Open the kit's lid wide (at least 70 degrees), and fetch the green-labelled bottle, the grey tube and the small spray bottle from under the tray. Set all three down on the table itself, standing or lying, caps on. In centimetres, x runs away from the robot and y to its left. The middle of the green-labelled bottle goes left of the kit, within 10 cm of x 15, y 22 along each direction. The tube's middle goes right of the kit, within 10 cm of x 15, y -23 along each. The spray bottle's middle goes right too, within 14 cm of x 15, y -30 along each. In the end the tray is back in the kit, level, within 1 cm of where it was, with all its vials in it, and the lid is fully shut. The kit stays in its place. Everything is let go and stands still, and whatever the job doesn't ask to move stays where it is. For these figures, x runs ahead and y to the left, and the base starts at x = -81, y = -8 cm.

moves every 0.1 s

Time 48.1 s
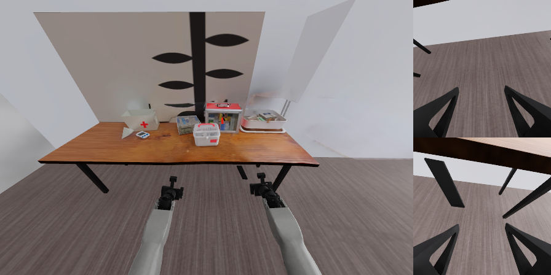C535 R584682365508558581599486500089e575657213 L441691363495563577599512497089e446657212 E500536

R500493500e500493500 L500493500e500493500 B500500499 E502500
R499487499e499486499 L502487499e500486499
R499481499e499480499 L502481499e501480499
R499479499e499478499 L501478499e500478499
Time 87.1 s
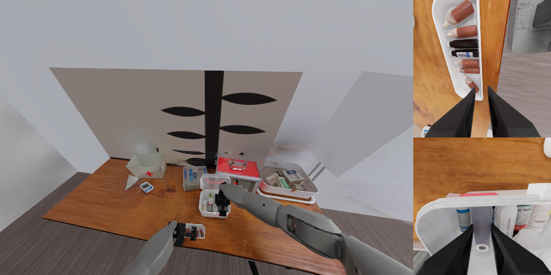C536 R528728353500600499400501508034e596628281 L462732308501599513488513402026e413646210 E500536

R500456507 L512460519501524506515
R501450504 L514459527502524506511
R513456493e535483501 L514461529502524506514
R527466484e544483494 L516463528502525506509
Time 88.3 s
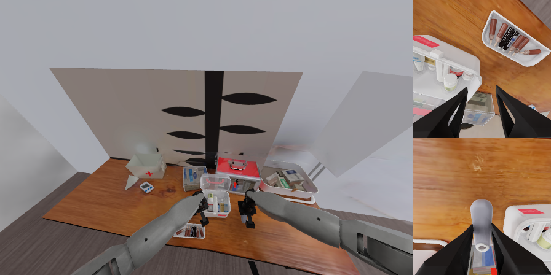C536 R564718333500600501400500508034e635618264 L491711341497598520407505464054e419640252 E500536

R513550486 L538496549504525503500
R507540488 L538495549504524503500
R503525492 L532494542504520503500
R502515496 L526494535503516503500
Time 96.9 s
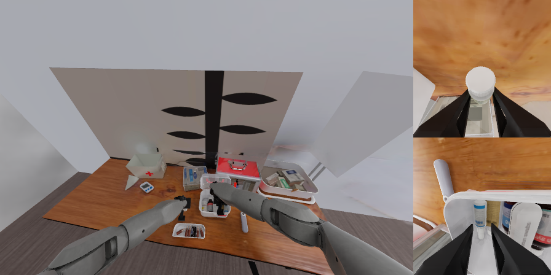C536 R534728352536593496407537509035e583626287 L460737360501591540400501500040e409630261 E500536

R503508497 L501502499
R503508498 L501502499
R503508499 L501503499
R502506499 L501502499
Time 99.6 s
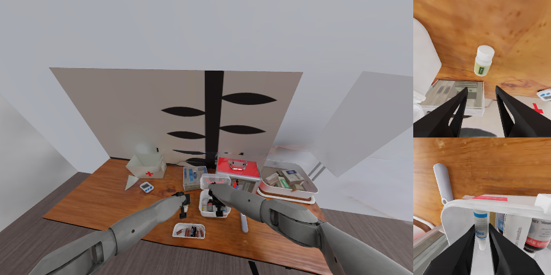C536 R532726351536593495407536507025e584626287 L459723356498592540403507479053e402628255 E500536

R501449510 L502510454494476492500
R514453501501500504490 L501512456495475492493
R525460495501500507490 L502508460495475492495
R546475487501501512490e575482487 L501504464495475492493
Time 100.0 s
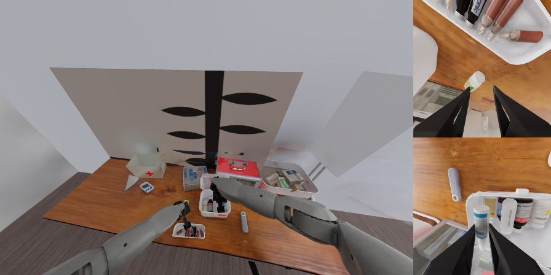C536 R533711349528596496404529506025e597622287 L460728340496595532417514446044e401632244 E500536

R554488485502502513490e576483480 L501504464495474492500
R548493488501502511490e562486480 L501503477497485495500
R552496482501501513490e566486471 L500506474497486496500
R554498477501501515490 L500504471496479494500
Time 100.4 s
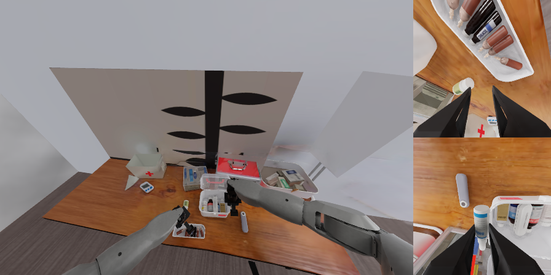C536 R547710344512599496401512508025e618618280 L460729331496596527437518425041e401635236 E500536

R558507476501501513490e562486461 L500503465495474492491
R563516475501501510490e555487461 L501507460495475492491
R563528475500501504490e541491466 L501507460495475492491
R558535476e527496473 L501507460495474492500
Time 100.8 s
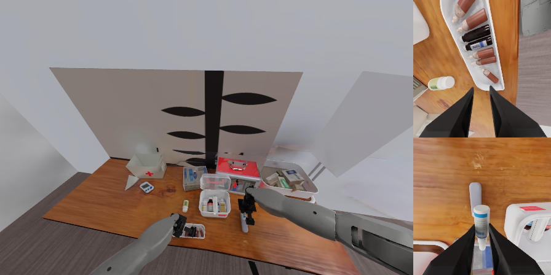C536 R567718335499600497400500509025e635615268 L458730318497598520471518406029e401637225 E500536

R549536481 L502505467496479493495
R537533483 L504503473497483494500
R529526487 L504502481497489496500
R528521490 L503501488498493498500
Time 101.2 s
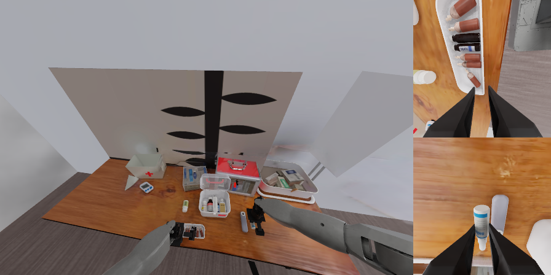C536 R579732328499600496400499509025e639616262 L459732308500599515493515401026e402639217 E500536

R520512495 L502500495499497499500
R516506499 L502498500
R508500503 L501497501
R504497504 L501498500
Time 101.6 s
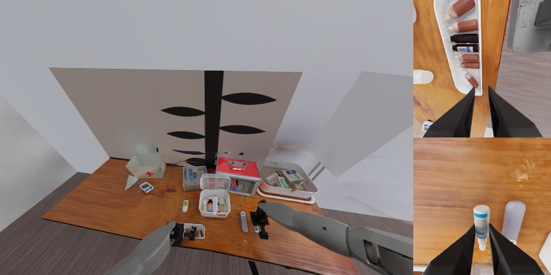C536 R584736326500600496400501509025e639617260 L459732308500599515495515401026e402639216 E500536

R502496504 L501498500
R501496504
R501496504
R501495504
R501496504
R500497503
R501498502
R501498502
R501498502
R500498502
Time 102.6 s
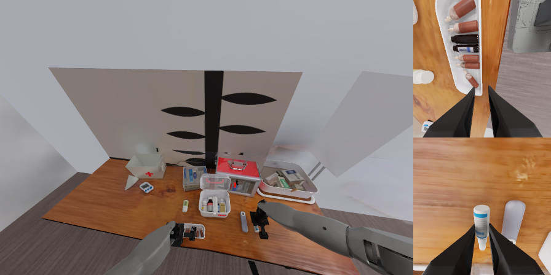C536 R584736326501600496400501509025e639617260 L459732308500599515495515401026e402639216 E500536

R501498501
hold
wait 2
R500506500 L502506501
R500513500 L504513502501499500500
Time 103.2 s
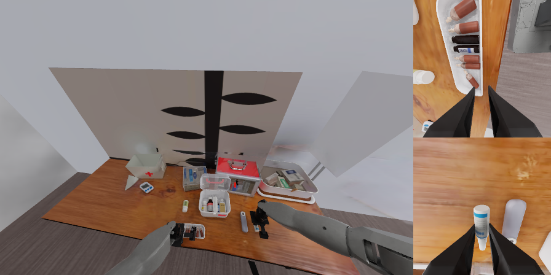C536 R585736327501600497400501509025e639617260 L459733308501599516495516401026e403640216 E500536

R500513499 L505516503
R496509497 L504515502
R495506495 L502512502
R497505496 L501510502
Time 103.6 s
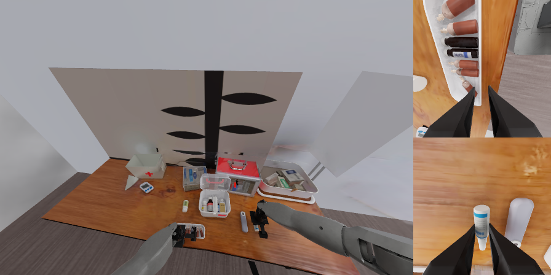C536 R585738328501600497400501509025e638618261 L461739308501599516497516401026e406642216 E500536

R498504497 L501505503
R500504496 L501504504
R499505496 L500505504
R498506496 L499507503
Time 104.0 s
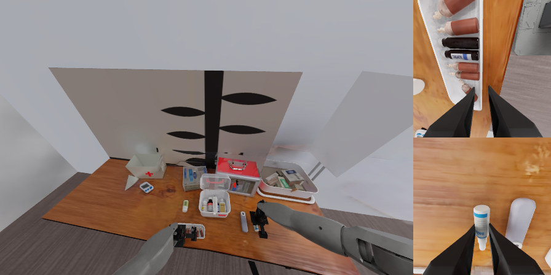C536 R586739328501600497400502509025e637618261 L461741309501599516497516401026e408643217 E500536

R498506496 L500507502
R498504496e500497503 L501504502
R498503496500500501518e501496503 L501501502500500500475
R499500498500500501518 L500499503500500500475
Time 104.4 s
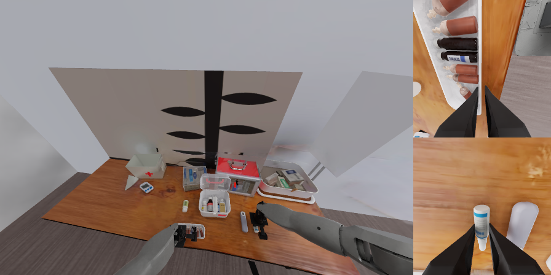C536 R585741327501600497400502508032e637618262 L461743309501599516497516401007e409643217 E500536

R499500499500500501517 L499499502500500500488
R499500498
R499500498
hold
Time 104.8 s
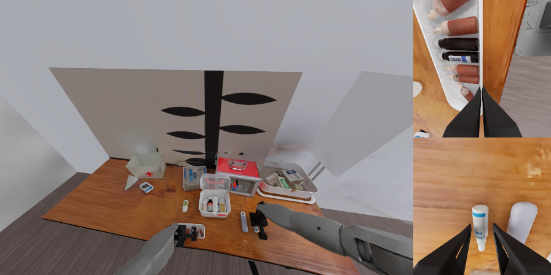C536 R585741327501600497400501508042e637618262 L461743309501599516497516401002e409643217 E500536

hold
hold
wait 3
R500495501 L500495500
R500491501 L500490500
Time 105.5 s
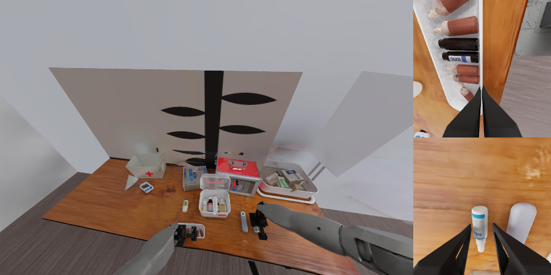C536 R584741326500600497400500508042e637618262 L461742309501599515497515401002e408643217 E500536

R500481501 L500476499
R502473501 L501464501
R505465498 L499454502
R507461497 L497450503
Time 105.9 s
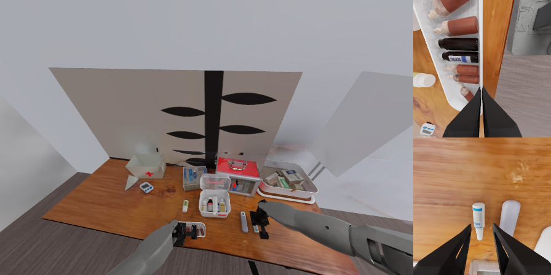C536 R584731325500600496400500508042e642613260 L462729309501599514497514401002e403640217 E500536

R511462489500500500511 L498447502
R514466482500500499511 L499447501
R515474480500501499513 L510455512
R513480483500501499507 L520462524
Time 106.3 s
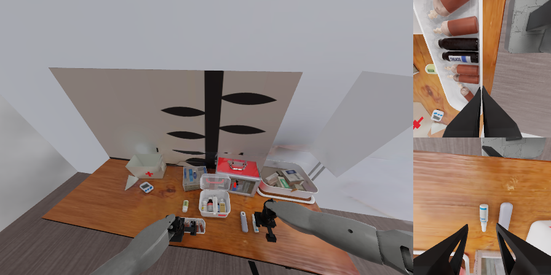C536 R587719319500600496400500508055e651606255 L462713309500599513497513401002e398636220 E500536

R509488488500500499506 L535476540
R506491493 L546487546e542523535
R501495497 L550495548e551525537
R500498499 L552498545
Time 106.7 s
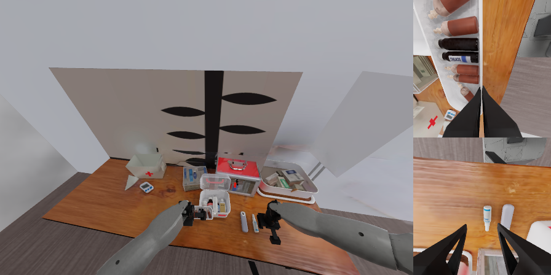C536 R589717316500600496400501508059e654603253 L476709325499599514497514401002e411642233 E500536

L552496547
L549493550
L548492550
L547493548e554504537
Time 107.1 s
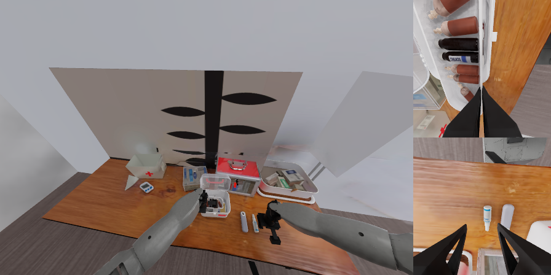C536 R590716316501600496400501508059e654603253 L494710342500599515497515401002e428646248 E500536

L541494540e549502530
L538496531
L527496520
L517495515
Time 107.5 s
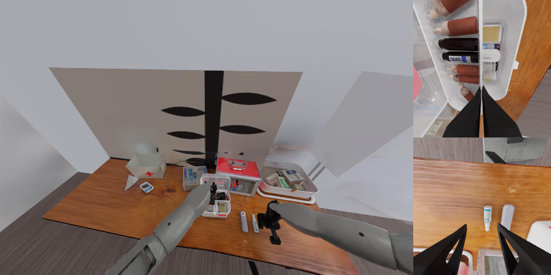C536 R590717316501600496400501508059e654603253 L507709352501599515497515401002e443646257 E500536

L507496508
L501498504
L500498501
L500497501
L500498501
L500498501
L500498500
hold
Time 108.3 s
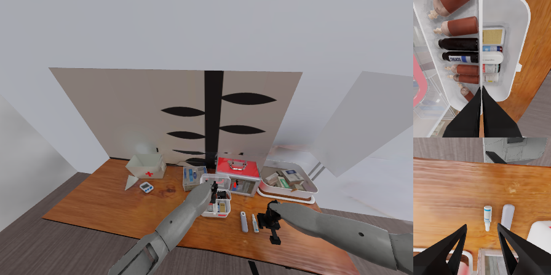C536 R590717316501600496400501508059e654604253 L507709354501599515496515401002e444646258 E500536

hold
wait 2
L499504502
L498508503
L496515505
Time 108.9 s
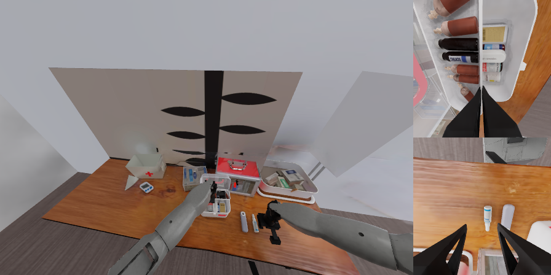C536 R590717316501600496400501508059e654604253 L505711355501599516496516401002e444646258 E500536

L494520506
L498519504
L501516502
L503511502
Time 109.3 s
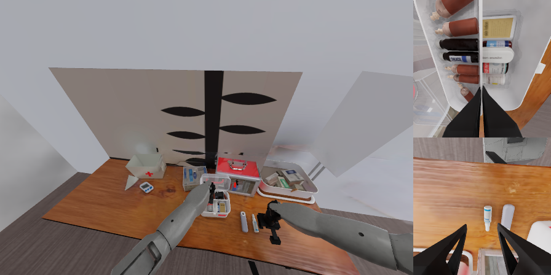C536 R590717316501600496400501508059e654604253 L504717357501599516496516401002e446646258 E500536

L502511501
L501509500
L501506500
L501504499499501501520
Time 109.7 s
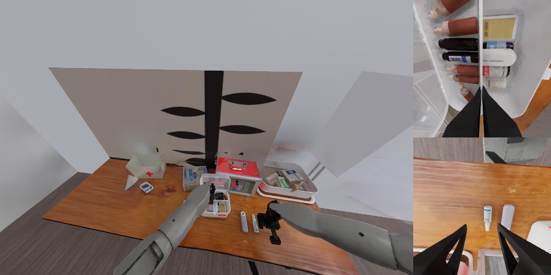C536 R590717316501600496400501508059e654604253 L504720357501599516496516401004e448646258 E500536

L500502499499501501520
L500501500500500501517
hold
hold
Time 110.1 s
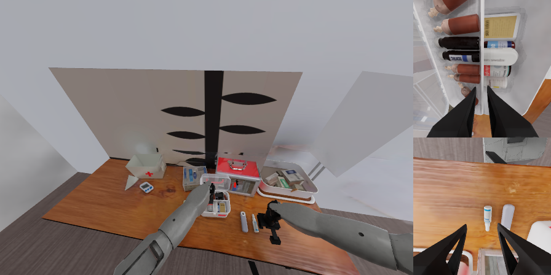C536 R590717316501600496400501508059e654604253 L504720358501599516496516401021e448646259 E500536

hold
hold
L500494499
L500487500
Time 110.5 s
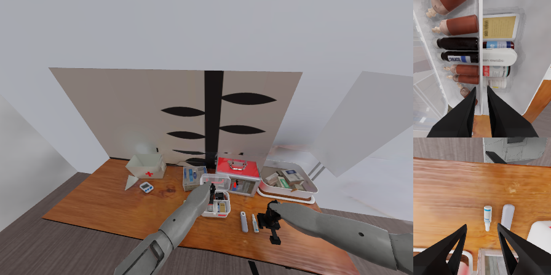C536 R590717316501600496400501508059e654604253 L505720357501599515496515401021e448646259 E500536

L499476495
L498467491
L495472488
L495482487
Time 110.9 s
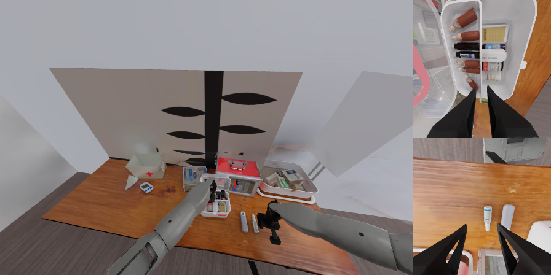C536 R590717316501600496400501508059e654604253 L505708355501599517496517401021e443646258 E500536

L497494489
L498500493e499502493
L498500497
L500500497
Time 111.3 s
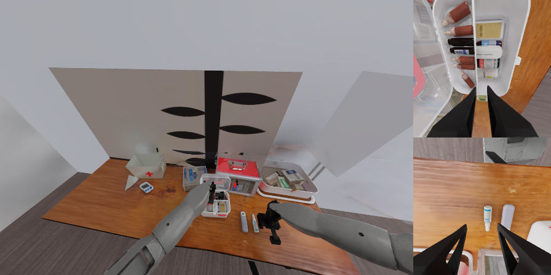C536 R590717316501600496400501508059e654604253 L504708353500599516496516401021e442646256 E500536

L501499498
L501499499
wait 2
L500494501
L500487502501500499500
L499471507504500499508
